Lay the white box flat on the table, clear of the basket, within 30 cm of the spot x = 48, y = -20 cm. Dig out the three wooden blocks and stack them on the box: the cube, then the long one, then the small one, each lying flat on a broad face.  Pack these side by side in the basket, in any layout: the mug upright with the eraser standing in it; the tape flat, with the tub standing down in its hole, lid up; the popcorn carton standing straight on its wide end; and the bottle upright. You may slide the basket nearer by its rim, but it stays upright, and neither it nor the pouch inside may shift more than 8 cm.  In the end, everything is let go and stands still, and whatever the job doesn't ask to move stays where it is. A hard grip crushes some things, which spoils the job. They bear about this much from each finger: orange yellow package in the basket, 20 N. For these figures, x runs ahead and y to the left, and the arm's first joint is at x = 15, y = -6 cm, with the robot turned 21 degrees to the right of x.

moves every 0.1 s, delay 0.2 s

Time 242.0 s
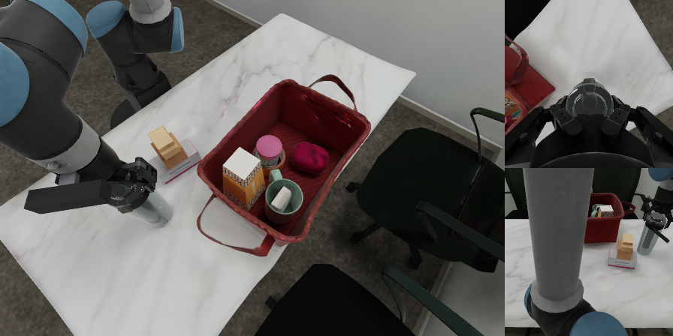C563 R435606294500600499401500484085

hold
hold
hold
R500501500500500500460
R500501500500500500460
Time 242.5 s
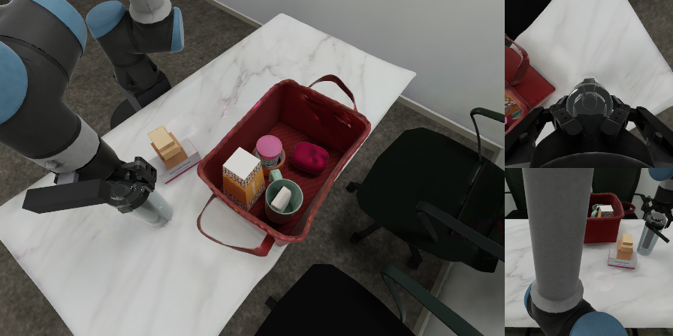C563 R435606294500600499401500484085

R500501500500500500460
hold
R500501500500500500460
R500501501500500500460
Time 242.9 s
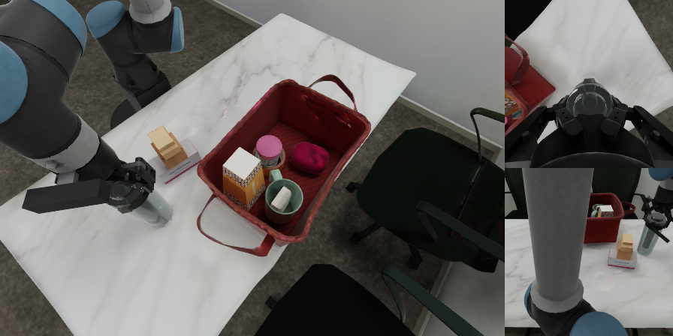C563 R435606294500600499401500484078

R500501501500500500460
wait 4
R500488501
R500476500
R500463500
R500454499
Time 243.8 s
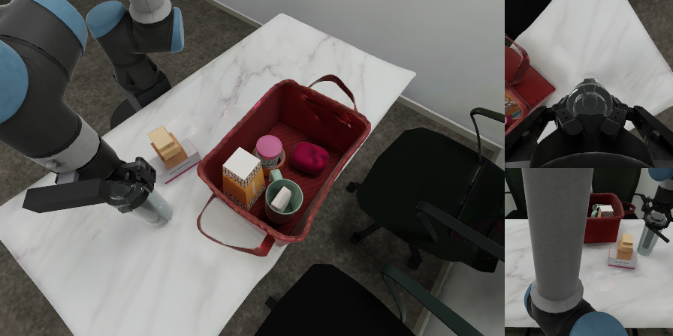C563 R435605294500600499401500484078

R506447503500492500490
R512443507500484500490
R520440513500476500490
R527438517500471500490
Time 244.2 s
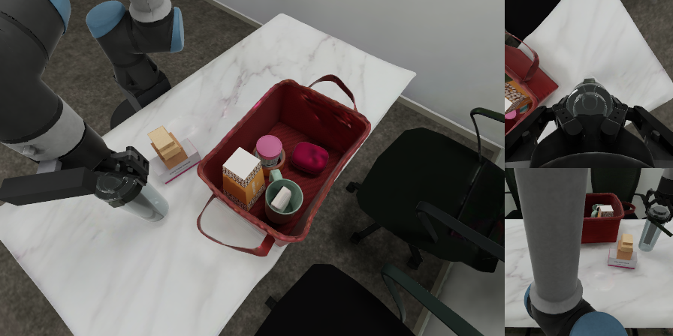C563 R436595294500600500402500481078

R533437521500468500490
R536437524499466500490
R539437527499466500490
R541437528499466500490
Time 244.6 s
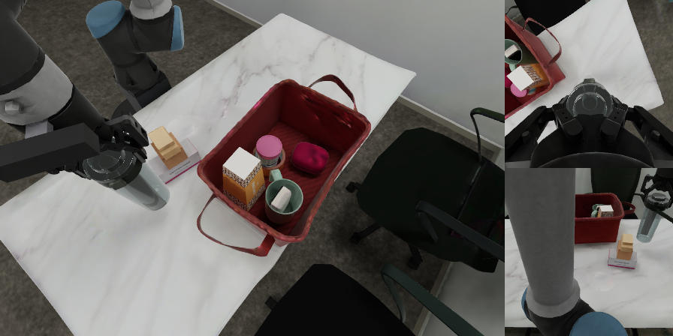C563 R443579299500600500411500455078

R543436530499466500490
R545436531499466500490
R547436532499465500490
R548436533499465500490
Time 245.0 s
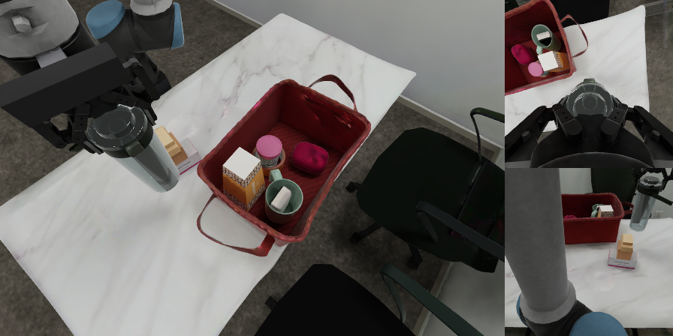C563 R453565306500600500427500431078

R549437534500465500490
R550437535500466500490
R538451527500474500490
R527466519500482500490
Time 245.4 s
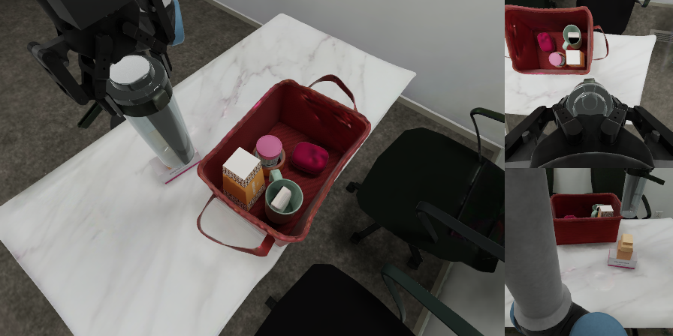C563 R464550314500600500450500414078

R516480510500490500490
R508490505500495500490
R504495502
R503498500
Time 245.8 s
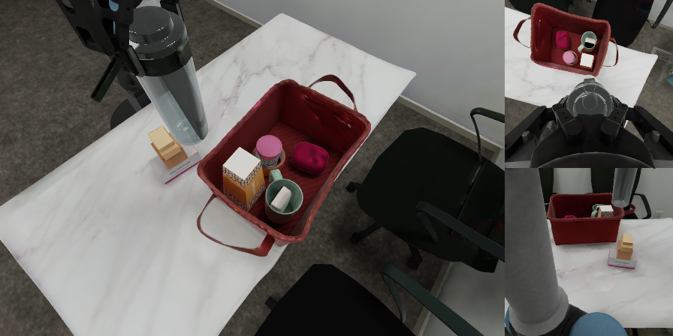C563 R469544318500600500460500409078

R502499499
hold
hold
hold
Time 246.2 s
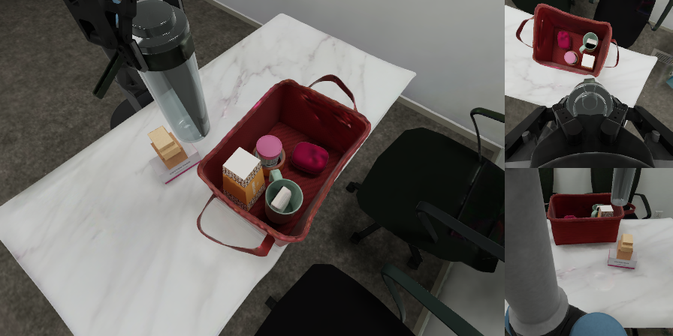C563 R470543318500600500461500408078

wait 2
R512506505500497500490
R545520518500487500490
R588540541500475500490
R628561571500463500490
R612554565500468500490
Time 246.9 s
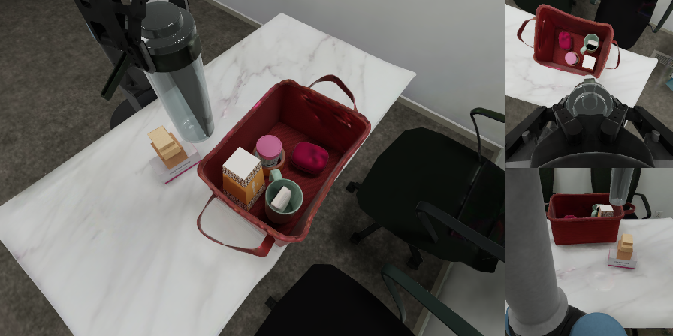C563 R479547321500600500469500405077

R583542552500476500490
R587547568500473500490
R589551581500471500490
R574543570500475500490
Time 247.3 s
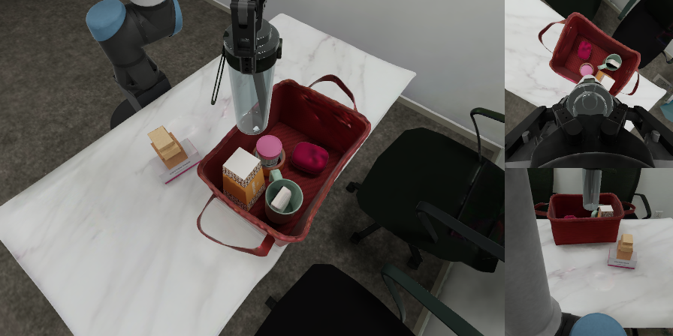C563 R502557334500600499491499400077

R563538566500478500490
R540526545500486500490
R524517529500491500490
R512510517500495500490
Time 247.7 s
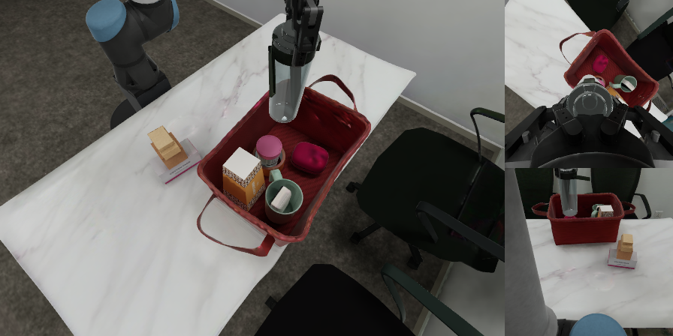C563 R520567350501600499511499401077

R506506509
R502504504
R501503502
R500502501
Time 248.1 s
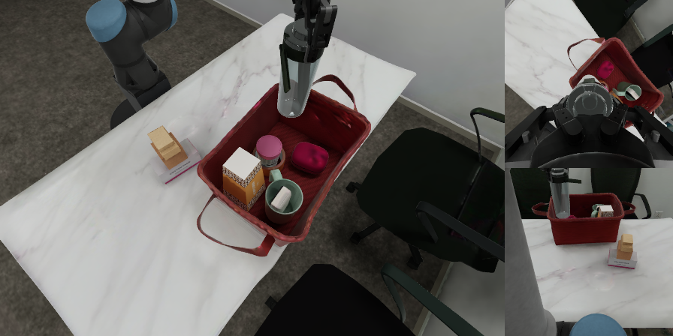C563 R523569354501600499515499401077

hold
hold
hold
hold
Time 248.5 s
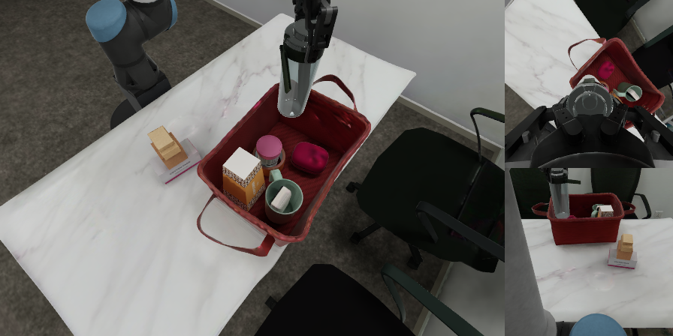C563 R523571354501600499515499401077

R501509499
R503534497
R504565496
R502592497
R499603500
R497591502
R496565503
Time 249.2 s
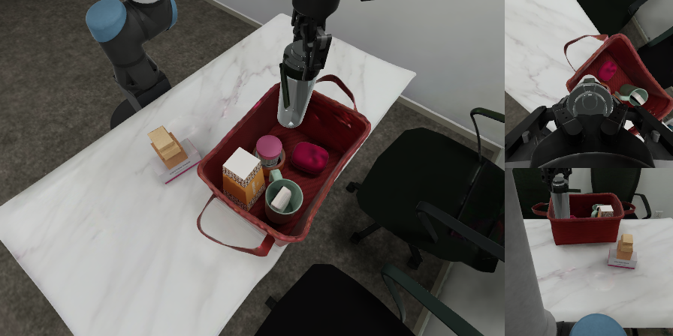C563 R524586353501600499515499401077

R497540502
R498521501
R499510500
R499504500
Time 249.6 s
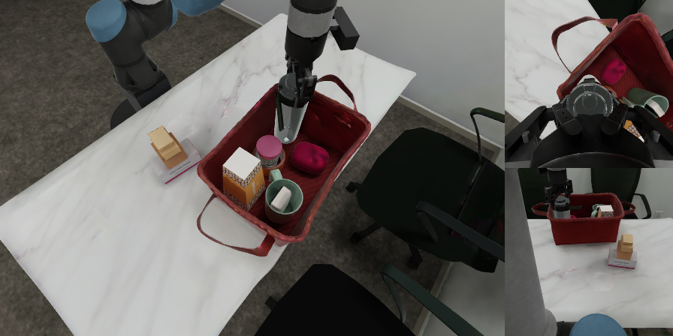C563 R523601354501600499515499401077

hold
hold
hold
hold
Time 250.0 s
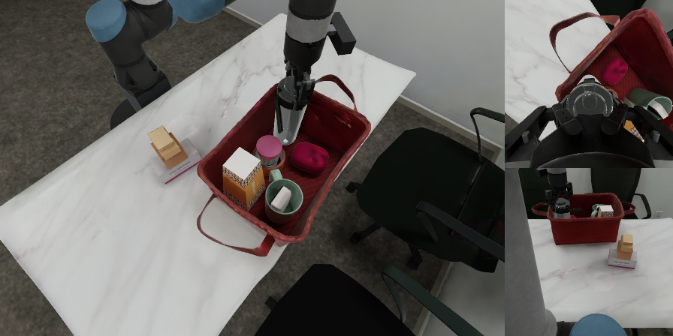C563 R523602354501600499515499401077

hold
R500500500
R500501500
hold
R500502500
R500503500
R500503500
R499504500
R499504500
R499504500
R500504500
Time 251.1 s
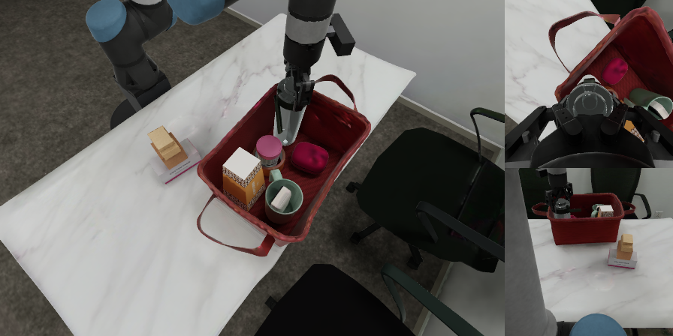C563 R523603354501600499515499401077

R500504500
R500504500
R500504500
R499504500
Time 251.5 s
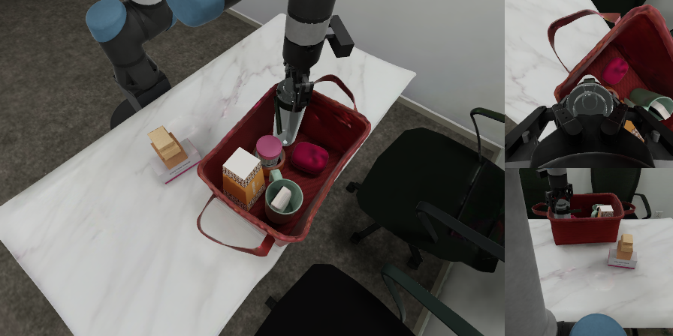C563 R523604354501600499515499401077

R499504500
R499504500
R500504500
R500504500
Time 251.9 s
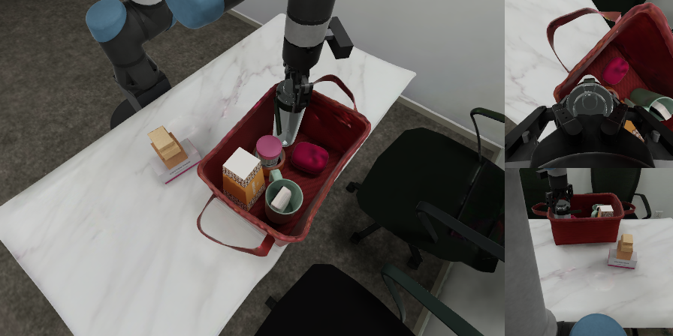C563 R522605354501600499515499401077

R500500500
hold
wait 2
R500500500500500500514
R500500500500500500507
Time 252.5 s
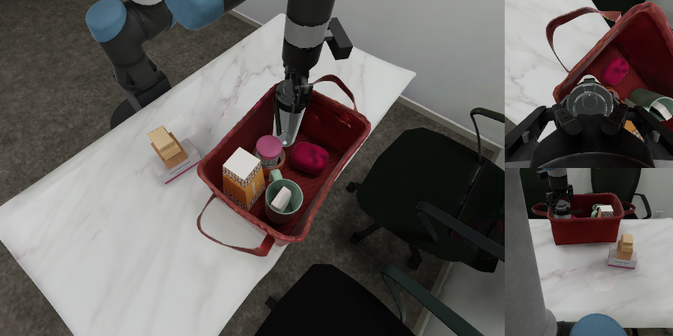C563 R522605354501600499515499401077

R500500500500500500507
R500500500500500500507
R500500500500500500507
hold
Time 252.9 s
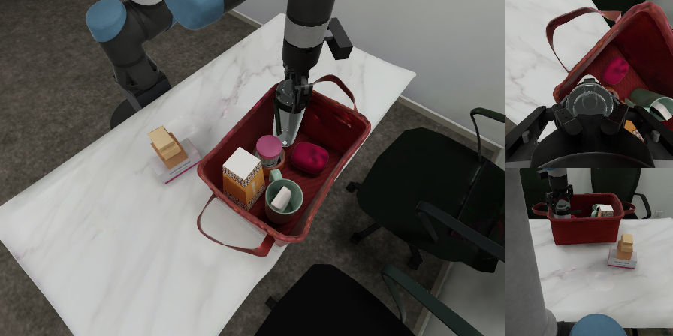C563 R522605354501600499515499401085

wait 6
R500483500
R500467500
R500450500
R500439500
R500432500
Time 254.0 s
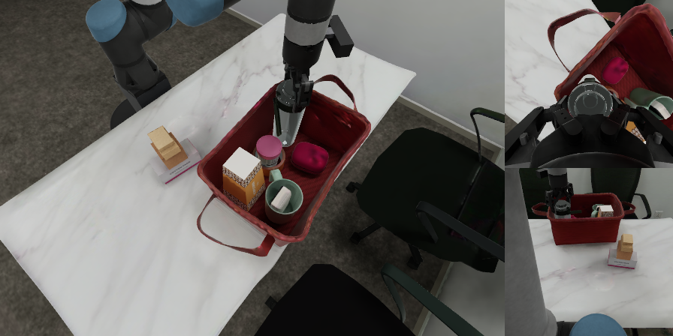C563 R522601354500600500515499401085

R500429500
R500444500
R500460500
R500475500
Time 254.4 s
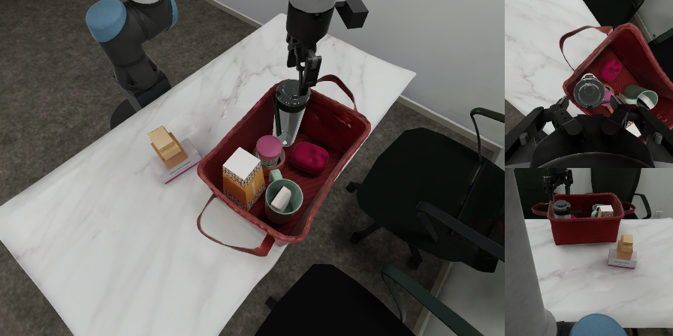C563 R523586354500600500515500401085

R500486500
R500492500
R500497500
hold
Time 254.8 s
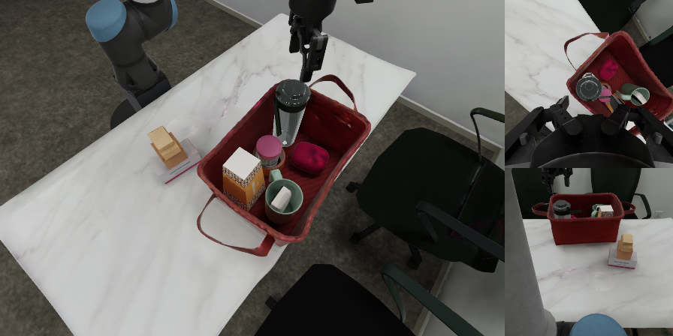C563 R522579354501600499515499401085

R500503500
R500504500
R500505500
R499504500
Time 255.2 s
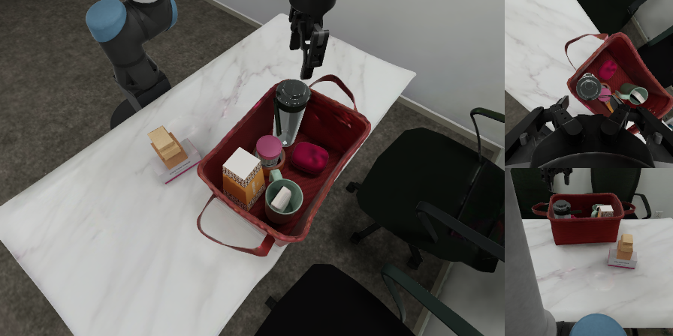C563 R523579354501600499515499401085

R499504501
R499503501
hold
hold
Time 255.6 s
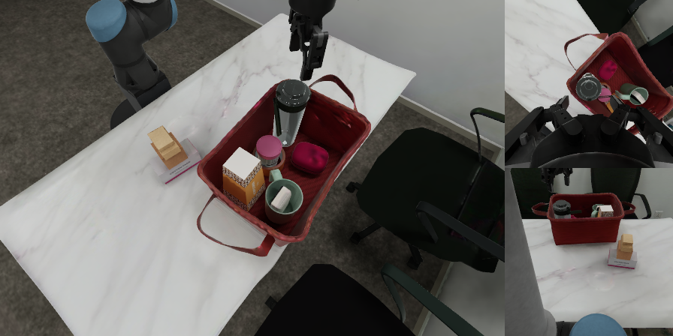C563 R522580354501600499515499401085

hold
hold
hold
hold
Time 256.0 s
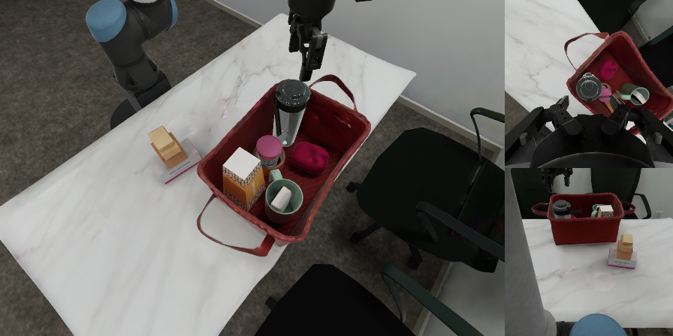C563 R522580354501600499515499401085

hold
hold
hold
hold
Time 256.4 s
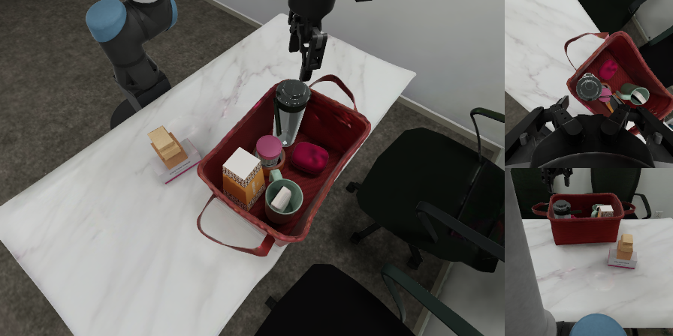C563 R522580354501600499515499401085

hold
hold
hold
hold
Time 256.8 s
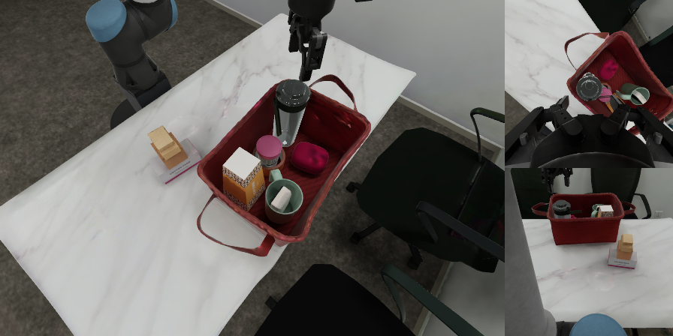C563 R522580354501600499515499401085

hold
hold
hold
hold
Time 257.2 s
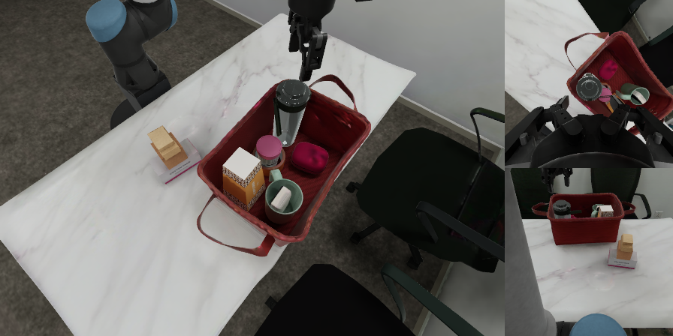C563 R522580354501600499515499401085

done
